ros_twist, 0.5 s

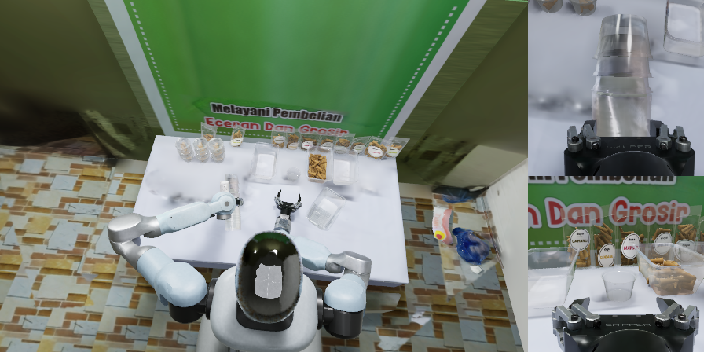R 584 -92 63, 96 -15 -25, -15 -99 0, 92. L 484 186 105, 41 1 -91, 12 -99 5, 67. Camera -90 11 1477, 47 2 -88, 8 -100 2

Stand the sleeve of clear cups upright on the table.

right_twist: {linear: {x: 0.000, y: 0.000, z: 0.000}, angular: {x: 0.00, y: 0.00, z: 0.00}}
right_gripper: {position: 0.092}
left_twist: {linear: {x: 0.015, y: -0.027, z: 0.045}, angular: {x: 0.02, y: -0.69, z: -0.11}}
left_gripper: {position: 0.062}
